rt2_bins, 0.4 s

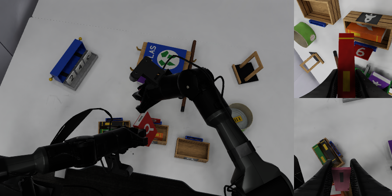R 321 40 259, 10 61 -78, 92 -36 -16, 19. L 229 24 178, 49 -49 -72, 11 86 -50, 20. Camera 30 -37 944, 38 7 -92, 19 -98 0

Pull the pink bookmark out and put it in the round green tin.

0 162 97 128 118 106 127 254 131 118 130 113 153 153 255
